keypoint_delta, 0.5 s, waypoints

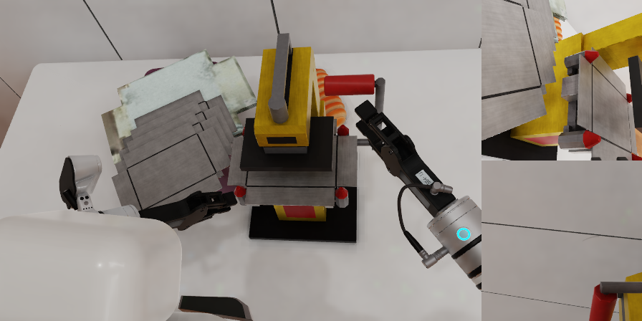R 43 534 343, -52 -16 84, 3 98 20, 43. L -165 653 308, 74 54 41, 59 -81 1, 17. Camera 859, -18 85 49, 98 21 0

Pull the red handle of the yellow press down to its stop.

R473481543504493499502502502 L511463563462570466452546474
